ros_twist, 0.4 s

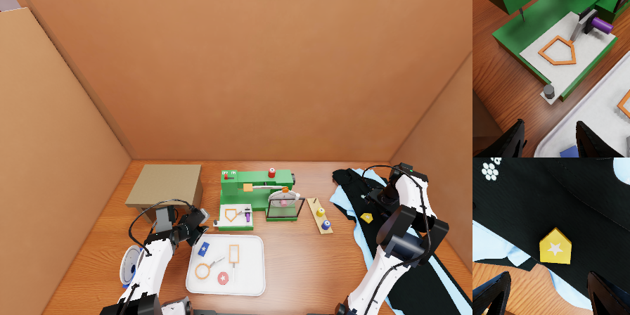R 394 -511 110, 10 -7 -99, -80 -60 -4, 61. L 296 223 133, 57 -48 -67, -70 -71 -8, 42. Camera -41 52 863, 70 5 -71, 3 -100 -3

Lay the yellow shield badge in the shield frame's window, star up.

right_twist: {linear: {x: 0.001, y: -0.002, z: -0.035}, angular: {x: 0.01, y: 0.01, z: 0.01}}
right_gripper: {position: 0.062}
left_twist: {linear: {x: 0.008, y: 0.029, z: 0.020}, angular: {x: -0.12, y: -0.06, z: 0.13}}
left_gripper: {position: 0.042}
